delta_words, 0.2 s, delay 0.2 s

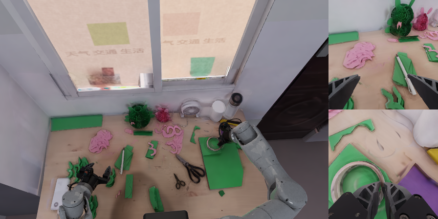R 314 1206 499, -27 91 31, 76 0 65, 8. L -320 1127 317, 18 59 79, 98 -3 -21, 79. Camera 1246, 0 87 50, 100 0 0

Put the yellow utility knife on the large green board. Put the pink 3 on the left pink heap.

R up 8 open 13
